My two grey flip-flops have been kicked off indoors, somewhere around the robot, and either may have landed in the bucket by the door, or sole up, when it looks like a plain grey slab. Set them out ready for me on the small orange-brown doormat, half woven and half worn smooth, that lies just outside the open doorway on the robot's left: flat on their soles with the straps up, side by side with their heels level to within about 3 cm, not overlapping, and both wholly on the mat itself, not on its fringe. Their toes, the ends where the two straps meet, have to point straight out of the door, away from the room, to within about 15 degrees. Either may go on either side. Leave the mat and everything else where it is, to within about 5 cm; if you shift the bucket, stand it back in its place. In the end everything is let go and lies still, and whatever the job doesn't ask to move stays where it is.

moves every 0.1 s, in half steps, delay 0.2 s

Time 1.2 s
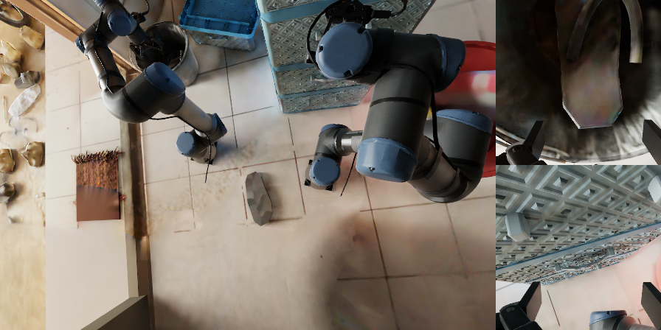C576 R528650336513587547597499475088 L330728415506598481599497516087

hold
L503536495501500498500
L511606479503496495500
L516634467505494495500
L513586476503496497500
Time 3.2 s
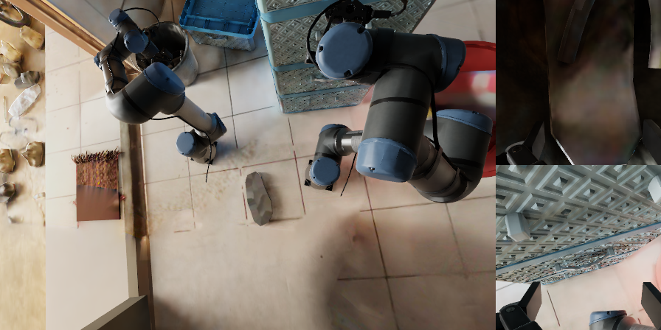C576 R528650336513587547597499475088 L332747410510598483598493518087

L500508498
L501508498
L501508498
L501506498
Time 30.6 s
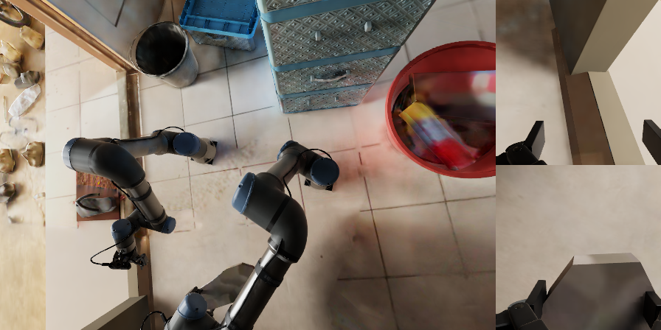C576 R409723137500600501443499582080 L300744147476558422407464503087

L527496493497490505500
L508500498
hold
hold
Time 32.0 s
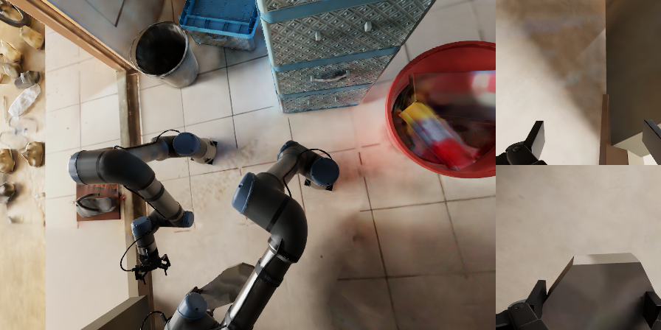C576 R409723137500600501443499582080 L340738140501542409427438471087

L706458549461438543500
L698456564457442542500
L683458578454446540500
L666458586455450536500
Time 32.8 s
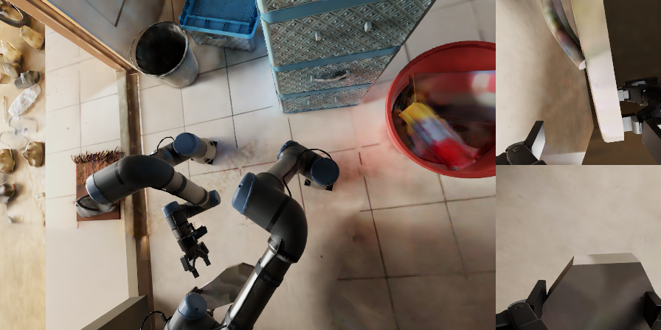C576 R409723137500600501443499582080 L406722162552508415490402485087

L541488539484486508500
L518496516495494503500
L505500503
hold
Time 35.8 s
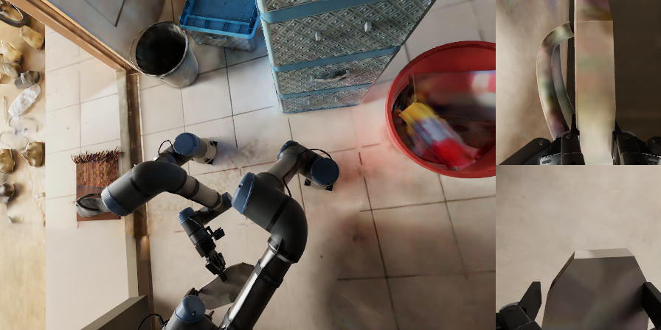C576 R409717137500600501443500582088 L429719158561502421502400500025

R500382498
R500426500
R500470498
hold
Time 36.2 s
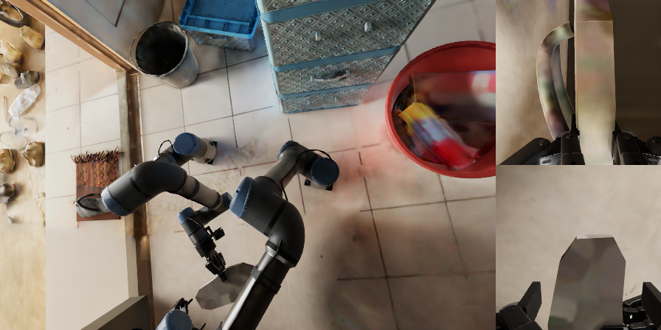C576 R409696136500600500443500582088 L429719158561501421502400500025

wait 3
L495500495502500500490
L475504484508502498490
L448510464516506496490
L415514447523510492490
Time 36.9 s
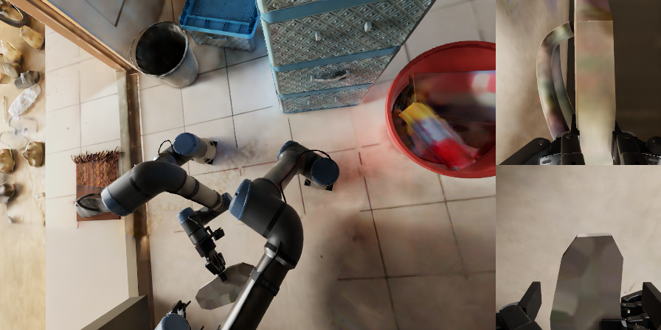C576 R409695136500600500443500582088 L428720158561502421502400499025

L384516434532514488490
L353518432539518482490
L322518433544522477490
L294516443548526471490
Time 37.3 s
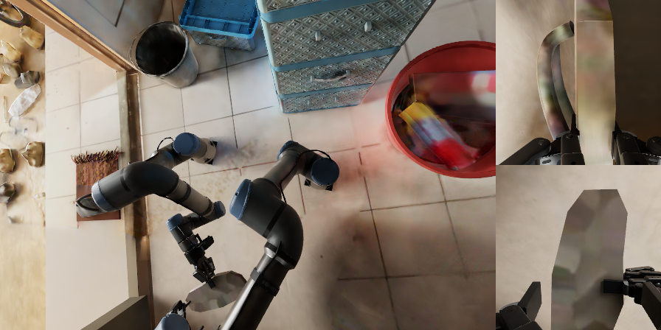C576 R409695136500600500443500582088 L412723148556512418496402483025

L271512459551530466490
L252506480553534458490
L242500507552538452490
L236490533550540446490
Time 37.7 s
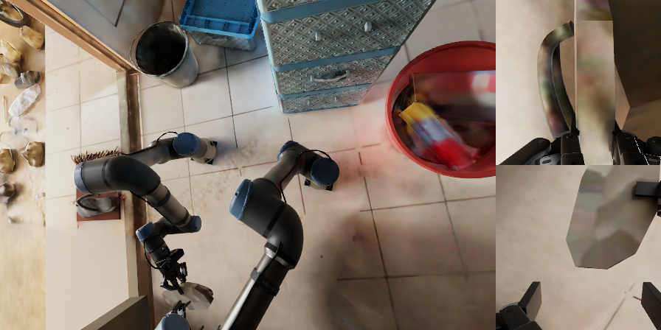C576 R409695136500600500443500582088 L374726139546529416473414456025

L241480561547542441490
L251472583544542437490
L268464604537544435490
L290456617531542436490
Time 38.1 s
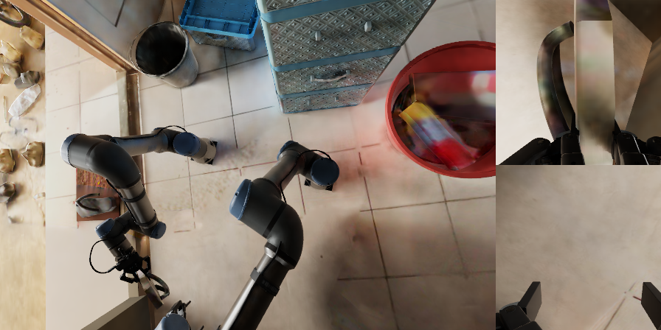C576 R409695136500600500443500582088 L326724145537541417435447445025

L314450623526542438490
L341448623521536443490
L370450613514532451490
L399456598510526458490
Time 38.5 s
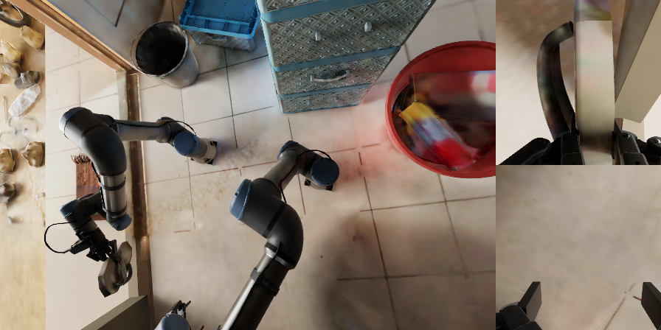C576 R409695136500600500443500582088 L289717166532544416409489460025

L428466576507520469490
L458478548503512481490
L483488521500506492490
L497494505
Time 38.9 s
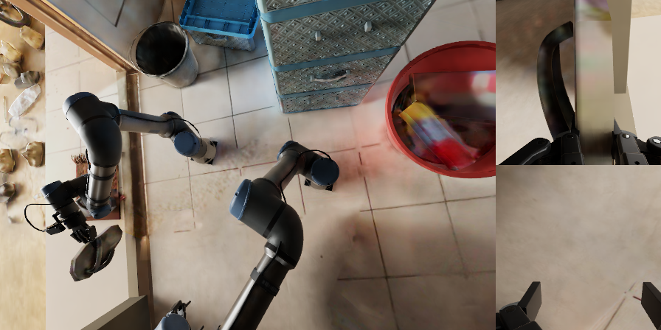C576 R409695136500600500443500582088 L271710183529542414404515475025

hold
hold
hold
L489504505503502497490
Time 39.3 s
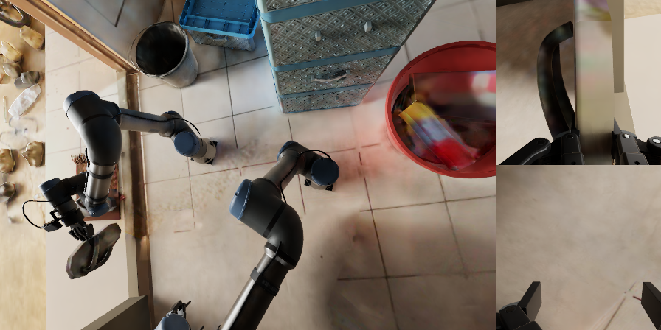C576 R409695136500600500443500582088 L270709184529541414404517476025

L456512515507510488490
L410524535515520476490
L366540558519530462490
L334552587523538451490
L312562615524546440490
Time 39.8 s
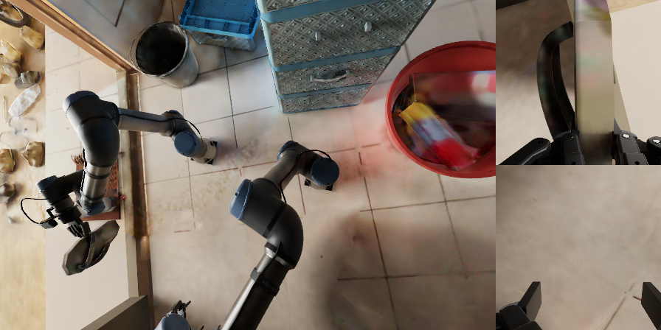C576 R409695136500600500443500582088 L260712189526544414405527485025

L303568644524550432490
L306572671521554427490
L319572692516554426490
L339570704515554428490
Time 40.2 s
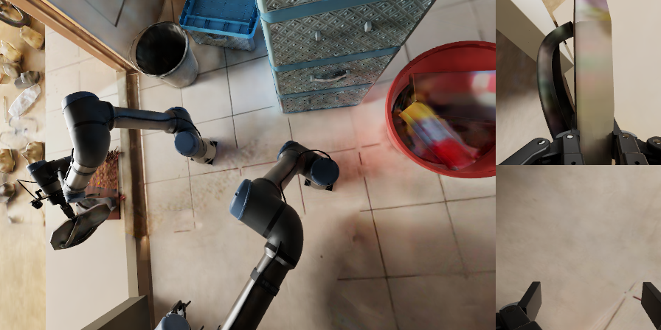C576 R409695136500600500443500582088 L226723211519548414423561517025

L364568705510550432490
L392562692507546436490
L419552669503540446490
L443538632502532458490
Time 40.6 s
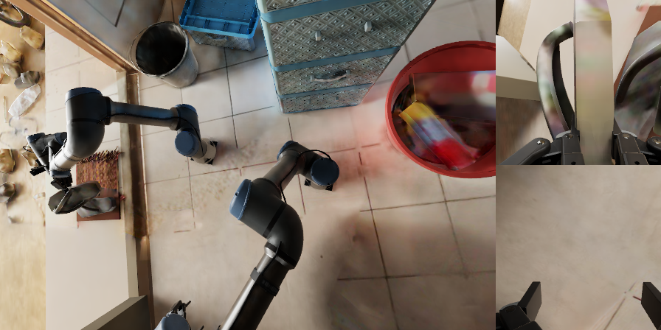C576 R409695136500600500443500582088 L198735247512549413467584543025

L468524584500520475490
L486510536499508490490
L498504509
hold
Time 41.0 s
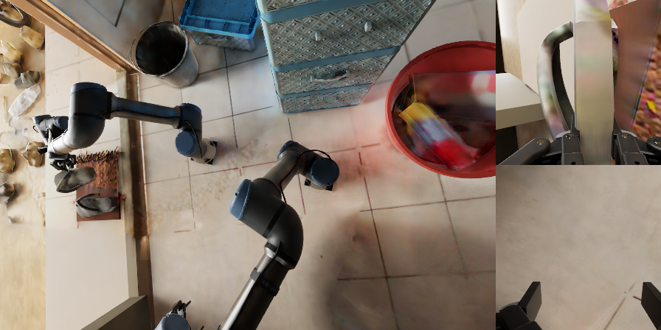C576 R409695136500600500443500582088 L188742269507547412496588547025

hold
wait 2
L496550501
L496642501
L500678500
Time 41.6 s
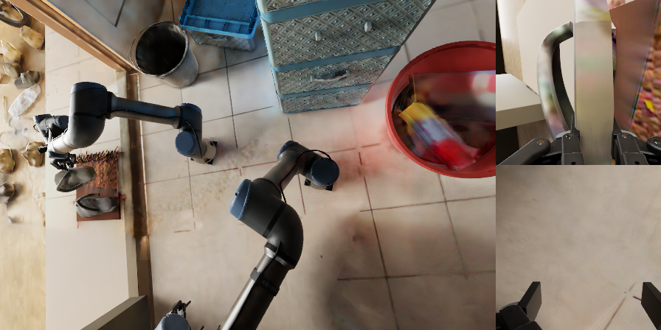C576 R409695136500600500443500582088 L188743269507547412496588547025

L504618501
L502534501
hold
hold
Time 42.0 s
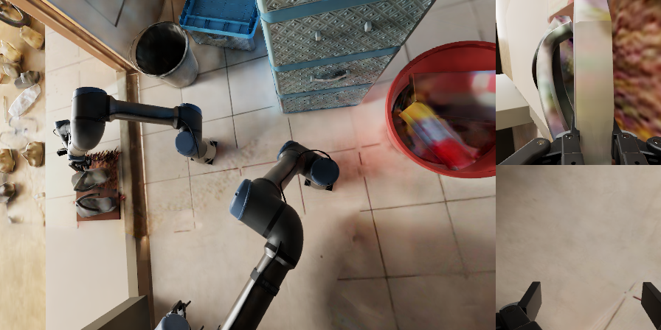C576 R409695136500600500443500582088 L188766269508547412496588547025

hold
L500502500
L500504500
L500506500
L500506500
L500508500
L500506500
L500506500
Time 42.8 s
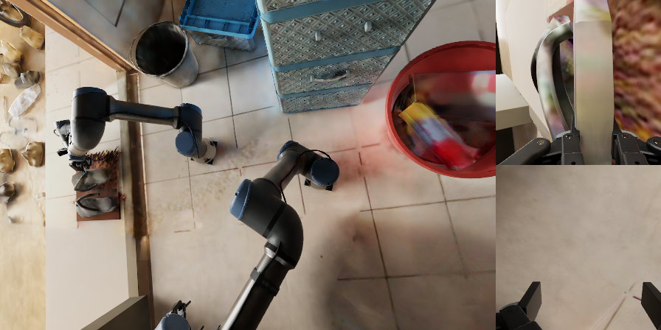C576 R409695136500600500443500582088 L188766269507547412496588547025

hold
hold
hold
L500500500500500500525
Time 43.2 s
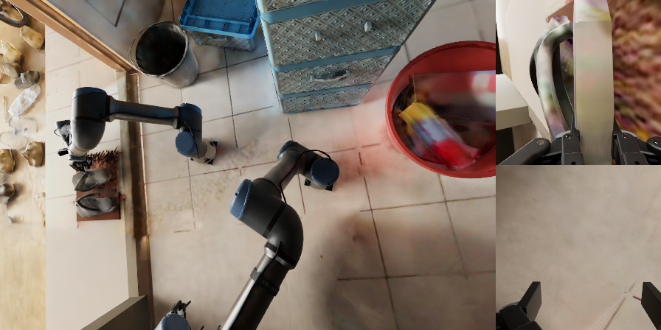C576 R409695136500600500443500582088 L188767269507547412496588547025

L500500500500500500525
L500500500500500500540
L500500500500500500538
L500496502500500500536
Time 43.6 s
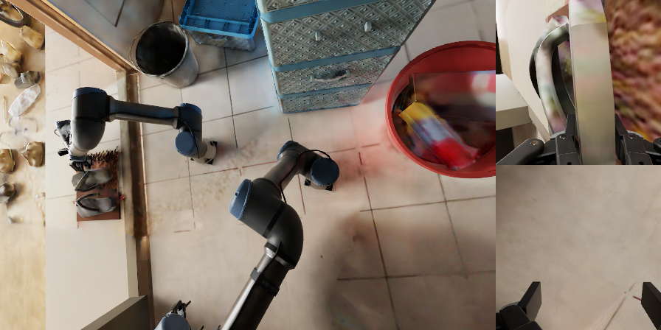C576 R409695136500600500443500582088 L188767269507547412496588547040

L500494506500500500524
L500488515500500500511
L497480521
L494462541500500500505
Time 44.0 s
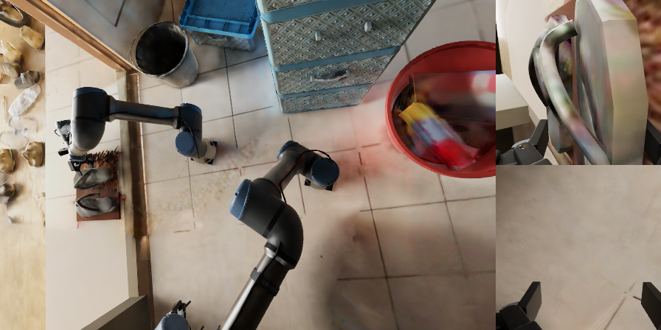C576 R409695136500600500443500582088 L188767270508547412497588547082

L492450558500500500506
L490428577500500502506
L492416582
L493392570
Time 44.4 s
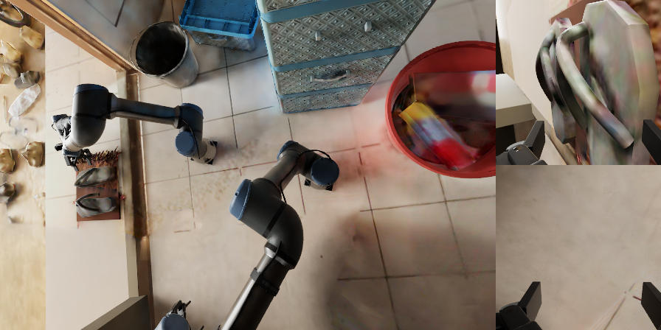C576 R409695136500600500443500582088 L187761278508547412497588547087

L495380553
L496414526
L499462511
L500496500
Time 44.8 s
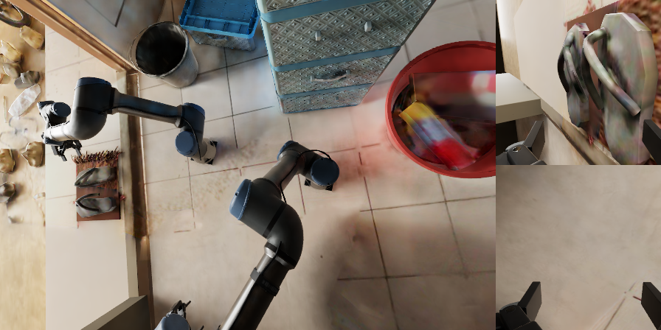C576 R409695136500600500443500582088 L186743290508547412497588547087

hold
L500496500
L500496500
L500496500
L500496500
L500496500
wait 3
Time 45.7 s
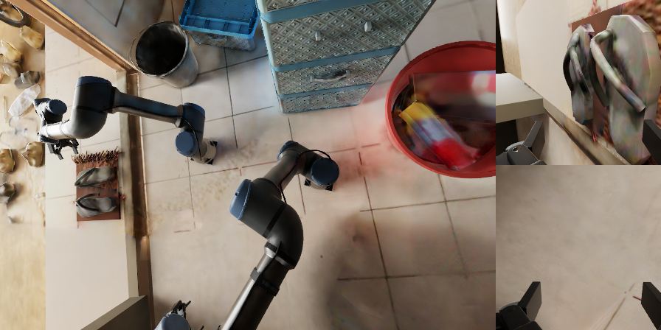C576 R409695136500600500443500582088 L186741290508547412496588547087

hold
hold
hold
hold
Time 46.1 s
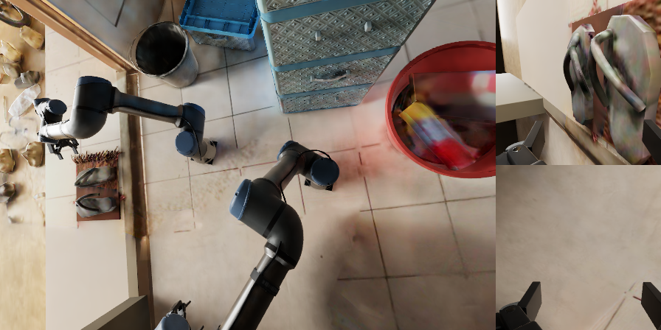C576 R409695136500600500443500582088 L186741290508547412496588547087

hold
hold
hold
hold
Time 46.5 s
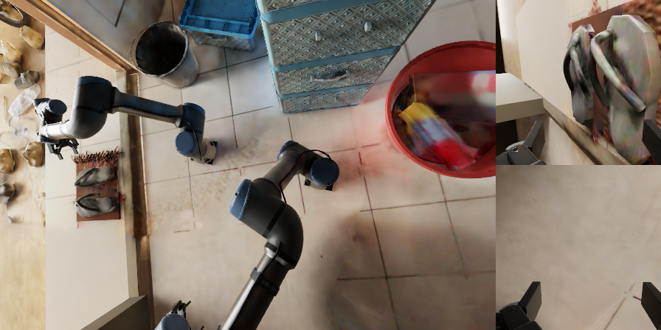C576 R409695136500600500443500582088 L186741290508547412496588547087

hold
hold
hold
hold
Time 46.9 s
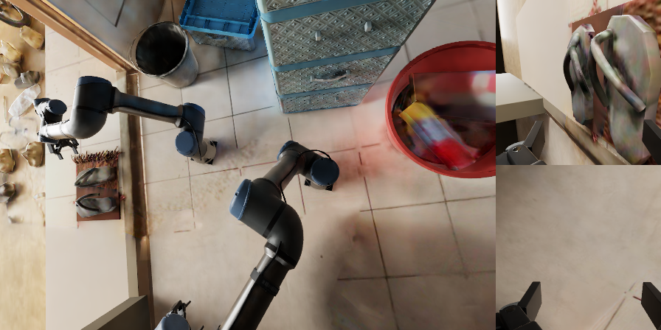C576 R409695136500600500443500582088 L186741290508547412496588547087

done
